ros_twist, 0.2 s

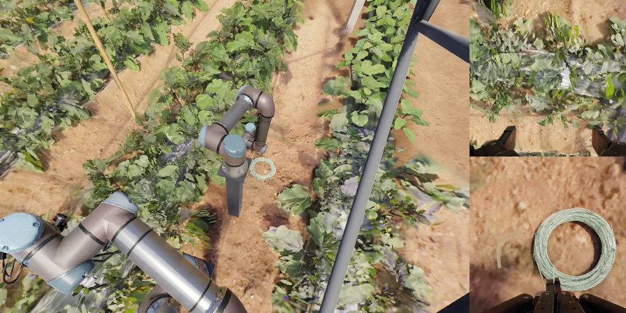R -23 -813 310, -19 -10 -98, -30 95 -3, 2. L 366 362 1214, 46 -1 -89, -1 100 -1, 88. Camera -215 348 1941, 17 -52 -83, -95 -32 0

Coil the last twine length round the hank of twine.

right_twist: {linear: {x: -0.003, y: 0.042, z: -0.035}, angular: {x: 0.01, y: 0.00, z: -0.05}}
right_gripper: {position: 0.000}
left_twist: {linear: {x: 0.000, y: 0.000, z: 0.000}, angular: {x: 0.00, y: 0.00, z: 0.00}}
left_gripper: {position: 0.088}
